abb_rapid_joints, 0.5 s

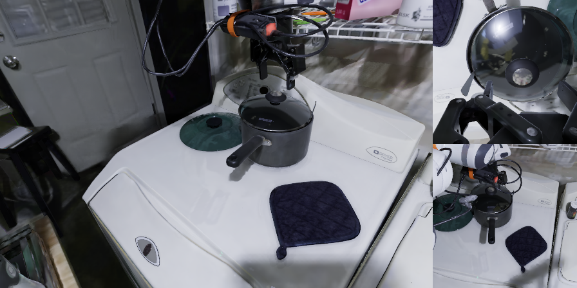R joints -15 19 7 -93 -3 121 3, 684 -105 198, 14 -2 -99, 16 99 0, 88. Camera 194 -444 433, 52 64 -57, 73 -68 -8
MoveAbsJ [-15.1,19.1,7.1,-93.3,-3.2,120.5,2.9], vmax, fine, tool0;
g_MoveTo 87.6;

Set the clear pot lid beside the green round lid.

MoveAbsJ [-15.0,19.4,6.9,-99.3,-3.7,128.7,3.2], vmax, fine, tool0;
